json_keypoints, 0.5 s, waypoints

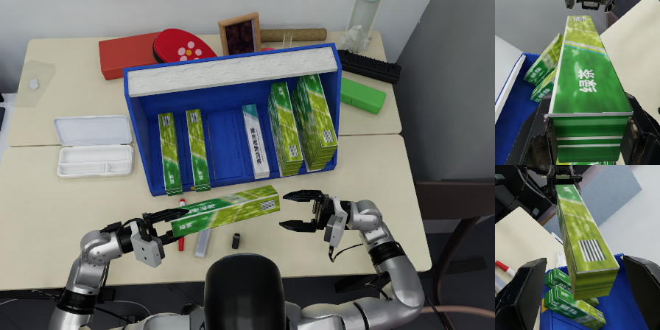R 232 -93 246, 2 100 10, 64 -9 76, 60. L 214 111 254, 34 -92 -18, -66 -10 -74, 34. Camera -12 6 1035, 40 -3 -91, -3 -100 1
{"right": {"points": [229.5, -212.2, 234.7, 206.5, -89.3, 215.8, 257.4, -96.2, 276.7]}, "left": {"points": [172.4, 221.9, 275.3, 195.8, 108.4, 233.9, 231.5, 114.0, 273.9]}}

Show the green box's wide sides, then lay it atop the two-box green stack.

{"right": {"points": [238.9, -205.8, 236.5, 205.8, -86.1, 213.1, 255.7, -86.6, 275.2]}, "left": {"points": [166.8, 235.9, 285.7, 185.2, 121.3, 248.4, 212.3, 122.8, 282.7]}}
